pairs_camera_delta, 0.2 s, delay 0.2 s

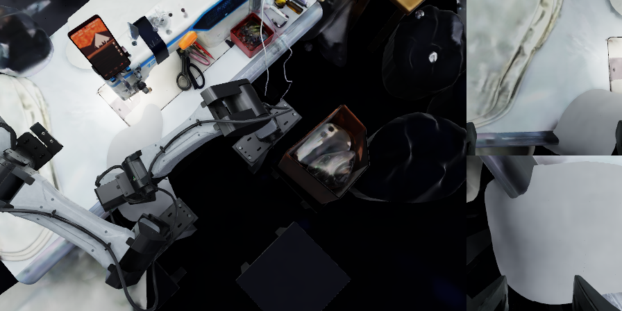R -252 76 995, -29 12 95, -15 -99 7, 47. L -430 -4 779, -32 -19 93, 73 -67 12, 98. Camera 1075, 0 -18 -98

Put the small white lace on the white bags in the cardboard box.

R: position x=+2 y=-1 z=+16 rotation rx=+1.9 ry=+1.3 rz=-1.0 grip=-1
